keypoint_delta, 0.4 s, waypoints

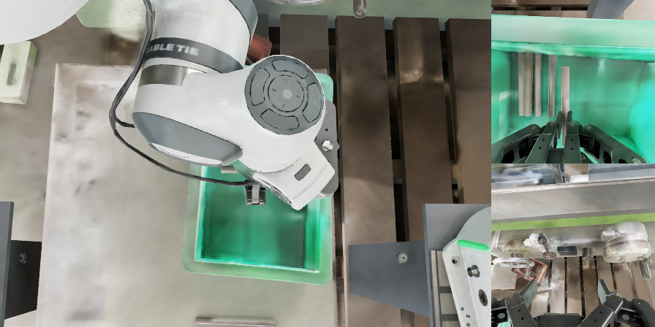R 486 342 345, -2 87 49, 100 4 -4, 89. L 46 738 129, -1 100 -1, -1 -1 -100, 11. Camera 809, 5 98 18, 100 -5 0

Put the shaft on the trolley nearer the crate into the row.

L509511503501501512503501490
